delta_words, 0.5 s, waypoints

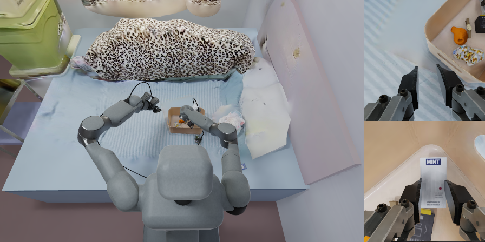R 133 1336 820, 29 90 33, 75 0 -67, 28. L -155 1193 816, 40 83 39, 70 0 -72, 22. Camera 1383, 1 86 51, 100 -1 0

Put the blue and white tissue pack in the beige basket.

R right 3 down 19 away 4 tipaway 0 open 14 L right 0 open 1
